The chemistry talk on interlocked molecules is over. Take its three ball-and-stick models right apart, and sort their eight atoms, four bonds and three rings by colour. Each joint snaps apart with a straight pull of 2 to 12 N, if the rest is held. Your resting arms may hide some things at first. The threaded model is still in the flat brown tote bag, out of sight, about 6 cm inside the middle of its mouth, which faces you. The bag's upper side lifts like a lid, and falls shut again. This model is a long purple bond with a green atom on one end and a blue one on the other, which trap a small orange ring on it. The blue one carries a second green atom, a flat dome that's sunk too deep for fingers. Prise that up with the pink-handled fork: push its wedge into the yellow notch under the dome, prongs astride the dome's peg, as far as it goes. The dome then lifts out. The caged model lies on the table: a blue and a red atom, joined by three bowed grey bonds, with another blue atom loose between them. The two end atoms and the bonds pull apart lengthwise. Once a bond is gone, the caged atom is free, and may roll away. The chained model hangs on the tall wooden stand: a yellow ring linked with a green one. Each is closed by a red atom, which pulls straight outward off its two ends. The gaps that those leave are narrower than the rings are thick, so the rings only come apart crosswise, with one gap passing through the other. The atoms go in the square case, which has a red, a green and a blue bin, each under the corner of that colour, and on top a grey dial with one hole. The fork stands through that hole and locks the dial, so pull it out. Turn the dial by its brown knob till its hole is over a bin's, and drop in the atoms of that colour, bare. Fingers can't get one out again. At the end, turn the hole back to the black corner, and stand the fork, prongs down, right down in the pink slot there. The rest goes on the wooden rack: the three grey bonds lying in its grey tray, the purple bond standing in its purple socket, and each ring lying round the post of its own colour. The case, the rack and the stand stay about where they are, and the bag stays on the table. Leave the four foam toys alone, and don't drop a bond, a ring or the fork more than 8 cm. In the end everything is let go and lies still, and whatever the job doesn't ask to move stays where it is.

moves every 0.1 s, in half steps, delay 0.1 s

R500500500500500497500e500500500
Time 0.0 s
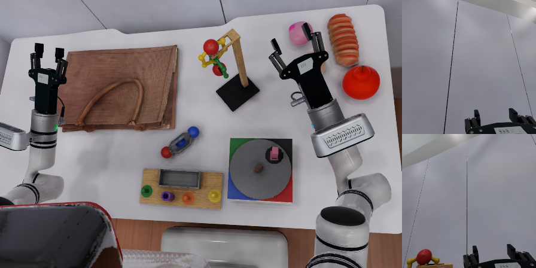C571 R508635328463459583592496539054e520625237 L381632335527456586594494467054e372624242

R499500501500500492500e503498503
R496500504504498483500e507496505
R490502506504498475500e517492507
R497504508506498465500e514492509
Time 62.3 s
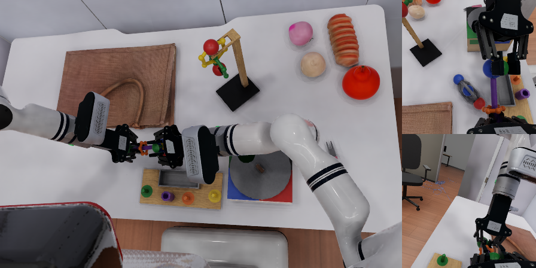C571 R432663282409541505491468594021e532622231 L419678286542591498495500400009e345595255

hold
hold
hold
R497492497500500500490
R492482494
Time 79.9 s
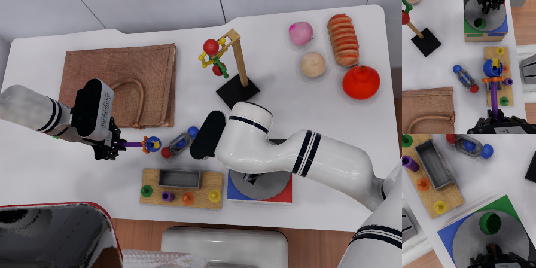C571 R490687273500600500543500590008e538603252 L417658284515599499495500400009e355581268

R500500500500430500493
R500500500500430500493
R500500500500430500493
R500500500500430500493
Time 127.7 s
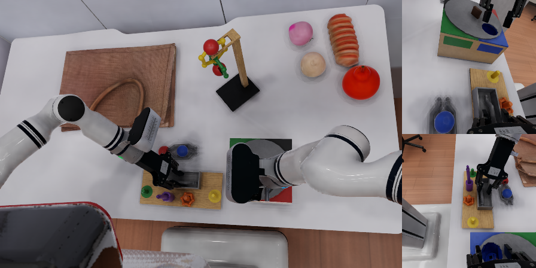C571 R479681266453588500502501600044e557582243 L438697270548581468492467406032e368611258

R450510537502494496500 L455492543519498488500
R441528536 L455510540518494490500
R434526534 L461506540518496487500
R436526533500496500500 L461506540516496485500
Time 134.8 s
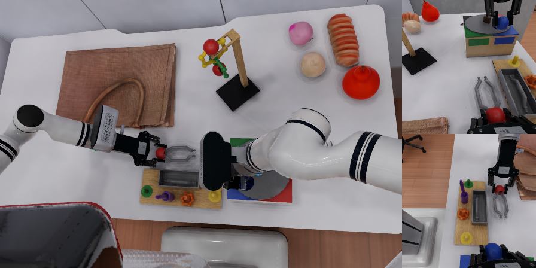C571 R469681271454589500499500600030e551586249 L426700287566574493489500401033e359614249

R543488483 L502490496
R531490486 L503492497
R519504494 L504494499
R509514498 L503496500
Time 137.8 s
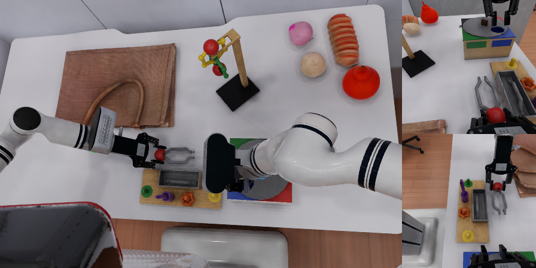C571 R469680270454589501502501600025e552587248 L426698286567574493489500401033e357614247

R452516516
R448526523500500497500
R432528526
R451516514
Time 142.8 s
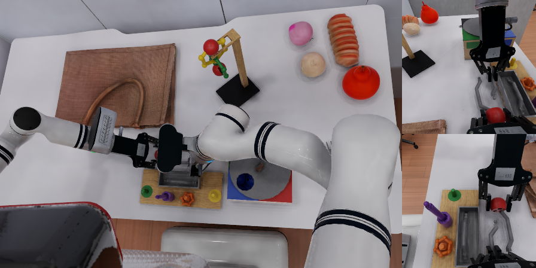C571 R445698280458591499502502600007e524604260 L426698286567574493489500401033e357614247

R484478464467504500494
R477492451460506501494
R470492449464506502494
R482496465477504502494
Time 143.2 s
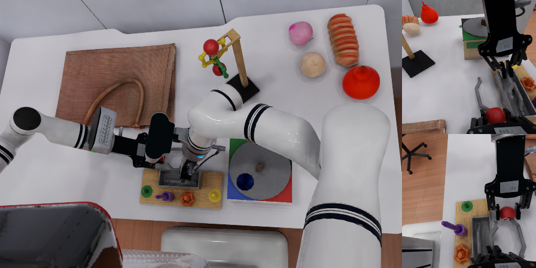C571 R441693273456588481505524597007e520602263 L426698286567574493489500401033e357614247

R488512481487502501494
R496524490492502500494
R495524488494500500494
R494520490
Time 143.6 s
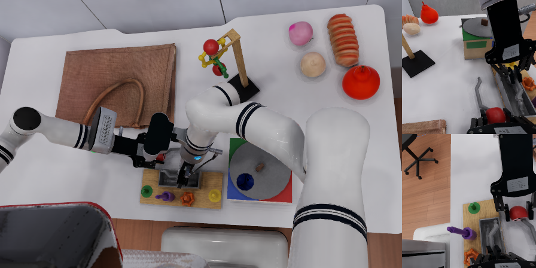C571 R439696270456586474507532594007e516605262 L426698286567574493489500401033e357614247

R496516493496500501494
R499514496
R502512496
R500512494
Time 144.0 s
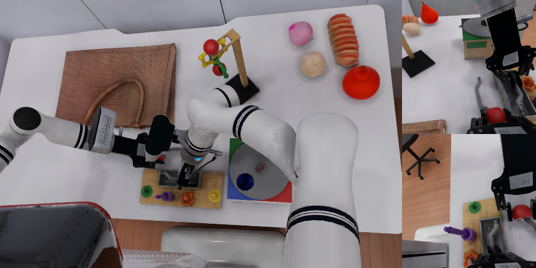C571 R438699269455585472506534594007e513607262 L426698286567574493489500401033e357614247

R500514497
R500512497
R500508497499502499514
R501504499499502499512
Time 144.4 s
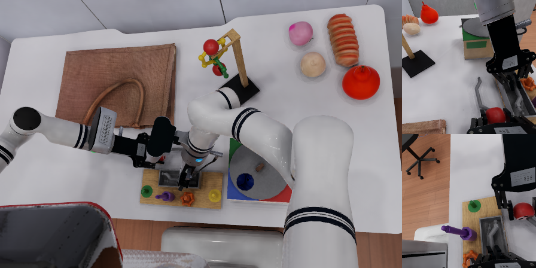C571 R438701269455585472506534594007e512608261 L426698286567574493489500401033e357614247

R501502499500500500509
hold
hold
hold
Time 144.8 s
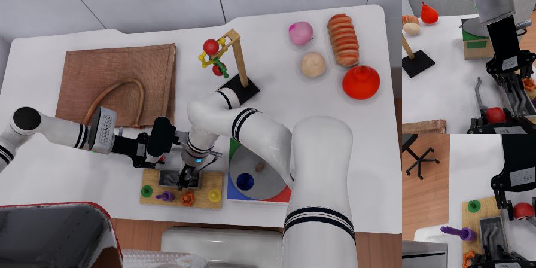C571 R438701269455585472507534594017e512607261 L426698286567574493489500401033e357614247

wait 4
R509466513504498499508
R513432526510498499508
R514450557524496500505
R515486577533494498500
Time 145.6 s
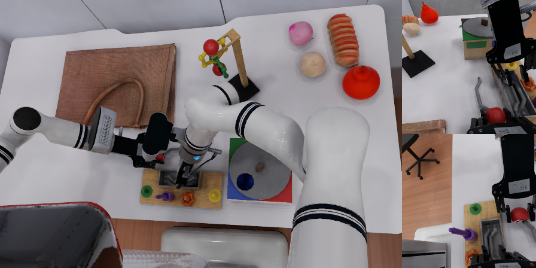C571 R439694271455586475505530595024e516604263 L426698286567574493489500401033e357614247

R512502580536492498500
R504500577537492499500
R497516559528494499500
R488532543520496498500
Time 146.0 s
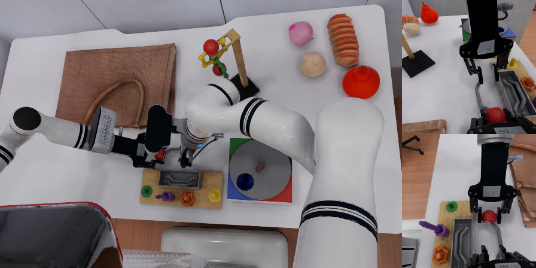C571 R441694286457590494501507600024e518601264 L426698286567574493489500401033e357614247

R478542520510498499500
R473540503
R479526497
R487510498499500501476
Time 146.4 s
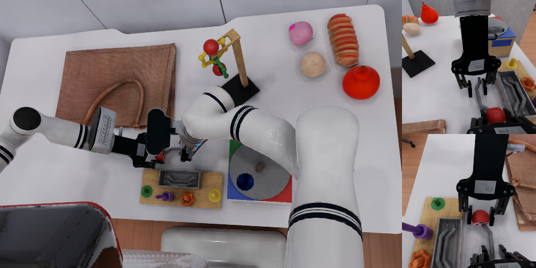C571 R438701290458591500499500600024e514604263 L426698286567574493489500401033e357614247

R494500500499500501476
R497498503501500501486
R497498500500500500493
R497498500500500500493
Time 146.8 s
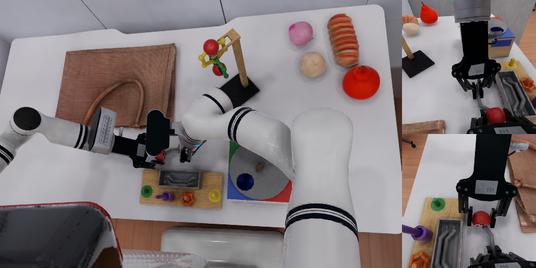C571 R438702290458591500499500600007e513605263 L426698286567574492489500401033e357614247

R497498500500500500493
R508498500
R518498502
R525500501
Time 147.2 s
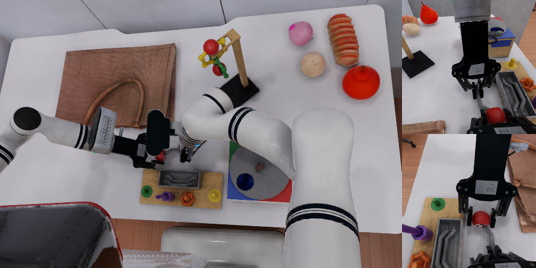C571 R438702290458591500499500600007e513605263 L427698286567574492489500401033e357614247

R528502502 L497500503
R528504502 L494502503
R525506501 L490504504
R527506503 L489506502
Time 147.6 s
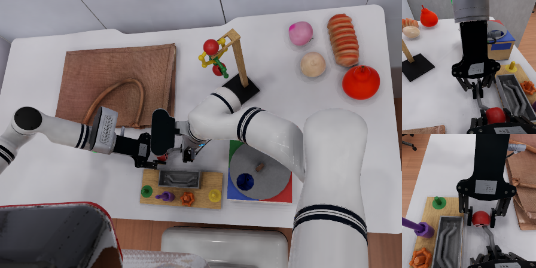C571 R440701290456590500499500600007e516605262 L428697285568573492488500401033e357614247

R531508502 L487508504
R534508502 L486508502
R537510502 L483508502
R534510502 L481510503
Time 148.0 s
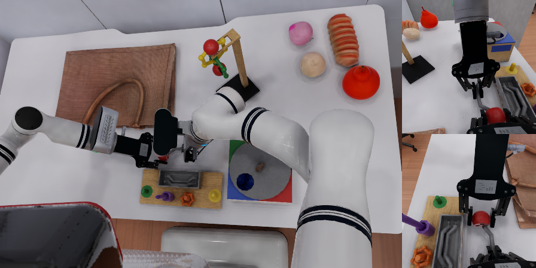C571 R441701289455589500499500600007e518605262 L429696285568573492488501401033e357614247

R532512503500500494494 L479512503
R530512503499500493494 L479512503
R530512503499500493494 L479512503
R530512503500500492494 L479512503
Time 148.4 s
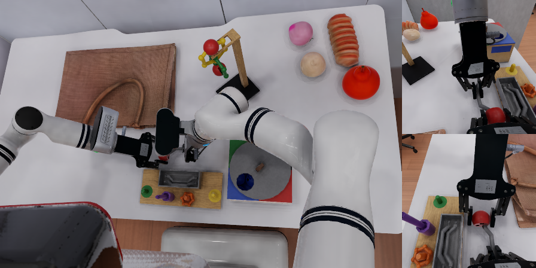C571 R441700290454589500499500600007e519605261 L429696285569572492488501401033e357614247

R530512503500500492494 L477512502
R528512502500498492494 L477512502
R528512502499498493494 L477512502
R530512503499500493494 L477512502
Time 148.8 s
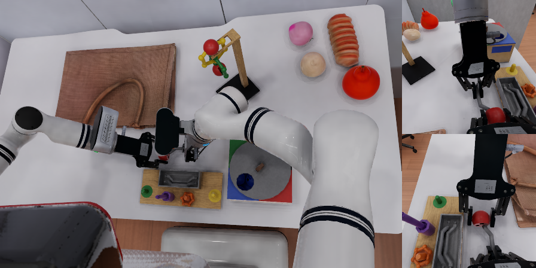C571 R441700290454589500499500600007e519605261 L429696286569572492488501401033e357614247

R528512502499500493494 L477512502
R528512502500500492494 L477512502
R528512502500500492494 L477512502
R528512502502498493494 L477512502
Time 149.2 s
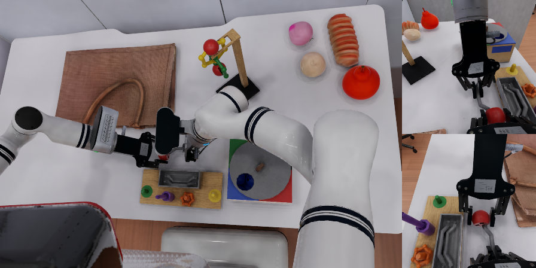C571 R443701290456590499499500600007e519605261 L428697286568573493489501401033e357614247

R508504503 L496502498
hold
hold
R506500500
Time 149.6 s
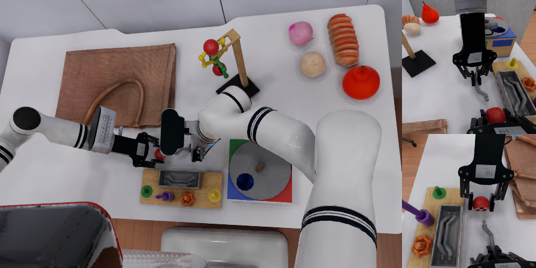C571 R445702290458591500499500600007e519605261 L426698286567574493489500401033e357614247

R510500499
R514500501
R508500500
hold
hold
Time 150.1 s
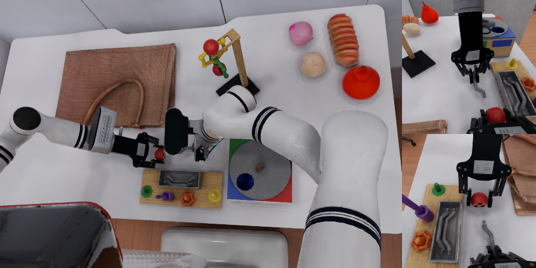C571 R447702290458591500499499600007e521604261 L426698286567574493489500401033e357614247

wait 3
R496472493496502501494
R494444487493502501494
R485452468483504499494
R479476446475506499494
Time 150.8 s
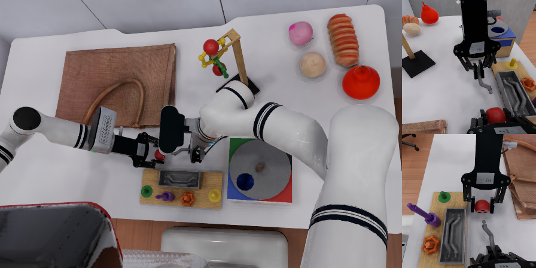C571 R446697288457590497500503600007e523602262 L426698286567574493489500401033e357614247

R477490448476504500494
R475494448474504501494
R476496446474506501494
R473496446476504500494
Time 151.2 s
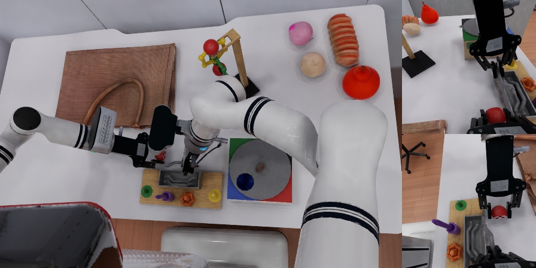C571 R442693277457588482505522597007e519602263 L426698286567574493489500401033e357614247

R483498469486502499494
R488512484493502501494
R492522485493502501494
R492524485493502501494
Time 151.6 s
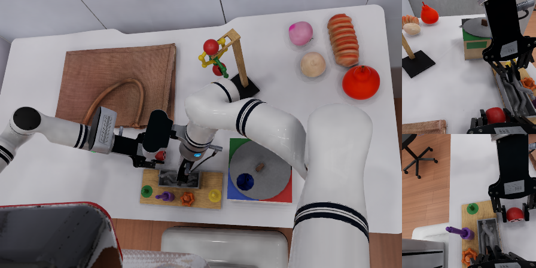C571 R440694271456586475506531595007e516604263 L426698286567574493489500401033e357614247

R492520485
R494514490
R497514494
R499516499
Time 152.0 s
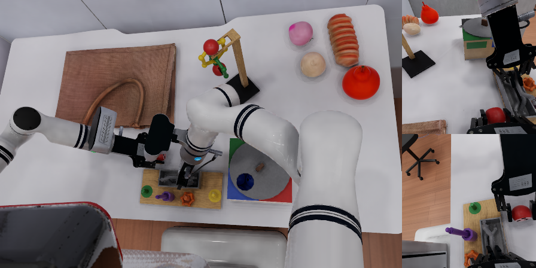C571 R438698269455585473507534594007e514606262 L426698286567574493489500401033e357614247

R500516497
R500514497
R500514497
R499510499499500499514
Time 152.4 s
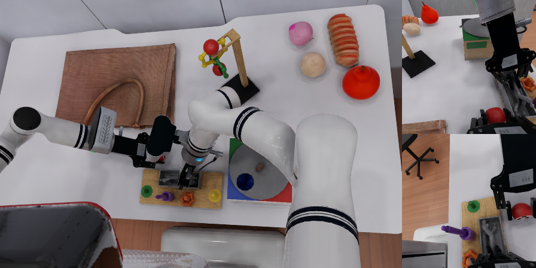C571 R439700269455585473507533594007e513607261 L426698286567574493489500401033e357614247

R497504497497500500512
R497500497500500500509
hold
hold
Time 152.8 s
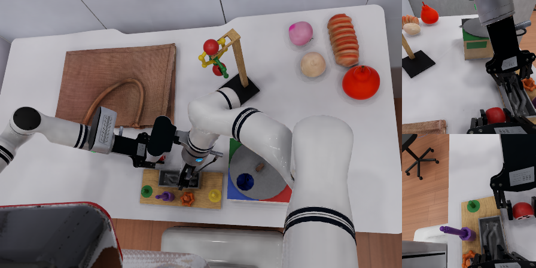C571 R438701269455585472507534594017e512607261 L426698286567574493489500401033e357614247

R503504503
hold
hold
R497498497
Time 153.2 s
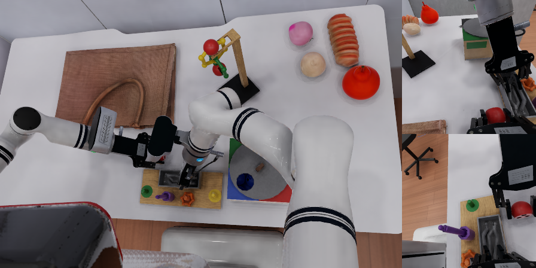C571 R439701269456585473507534594017e512608261 L426698286567574493489500401033e357614247

hold
hold
hold
hold
R518462505500504497520 L502476509500498500490
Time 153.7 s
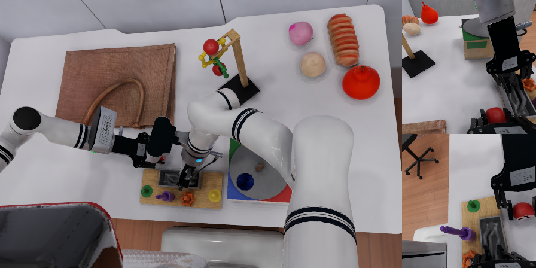C571 R438701269455585473507534594017e513607261 L426698286567574493489500401033e356614247

R532424509499508493520 L506452516500496500490
R560438516504516486513 L502442523501494501490
R575468518508522479500 L497444524501494501490
R559488509507516483500 L496462517
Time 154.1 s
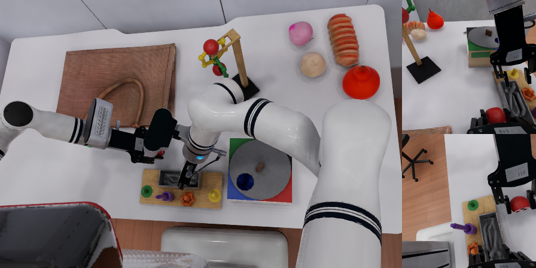C571 R443691269458587475515534593036e520601263 L428690288567574494492499400033e354612247

R554486513505516485500 L499462517503498500490
R565482509505524482500 L503452519500494500490
R555486507505516485500 L500462518
R555488507505514485500 L498484510
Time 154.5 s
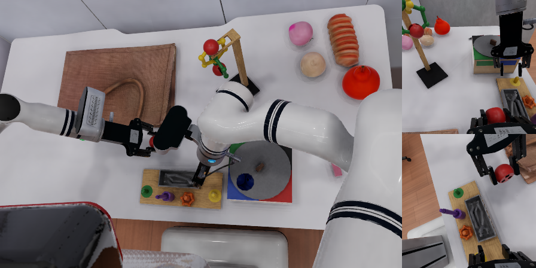C571 R456687271467593485535527590036e530594263 L429681291567574496495499400033e351608248

R565484507504522480500 L498496504
R552486507505516485500 L500496503
R555484510505516485500e522486494 L500498503
R565480507505522482500e523484493 L498498504
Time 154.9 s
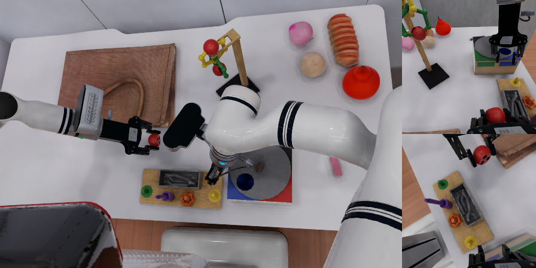C571 R467685272476597491549520585036e534589263 L429680291567574496495499400033e350608249

R553486506505516485500 L498498504
R548488506504514486500
R552486504502518485500
R553486506504516483500
